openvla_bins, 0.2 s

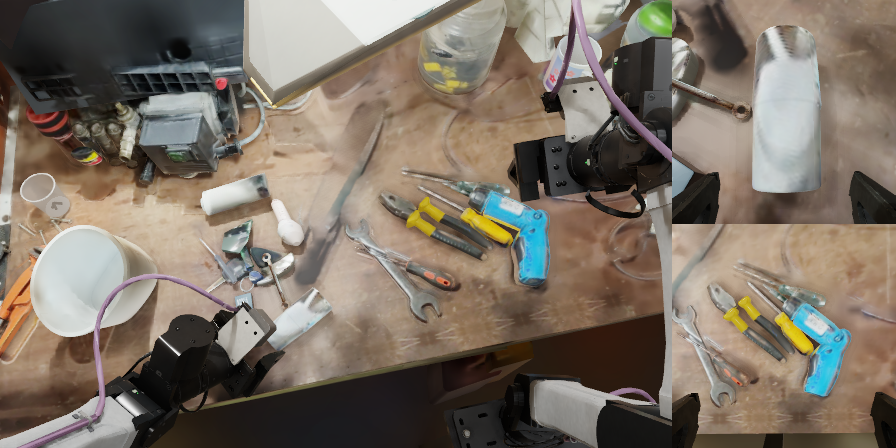R 273 -72 651, -10 -3 99, 98 -16 9, 90. L -115 183 808, 59 -16 79, 66 67 -36, 66. Camera 857, 0 -45 -90

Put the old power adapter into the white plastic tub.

128 128 128 128 128 128 255 133 130 144 128 128 127 190
